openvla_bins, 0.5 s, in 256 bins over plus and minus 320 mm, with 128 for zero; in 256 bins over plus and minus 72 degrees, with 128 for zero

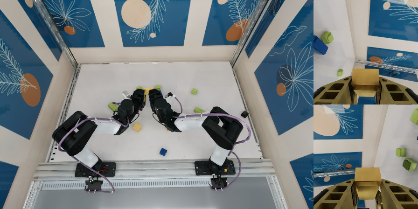R -27 -63 931, -34 -69 64, 10 65 75, 32. L -67 -64 935, 42 -71 56, -6 -64 -77, 31. Camera 939, 0 -52 -86

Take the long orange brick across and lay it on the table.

129 128 128 128 129 128 196 128 128 128 128 128 128 71
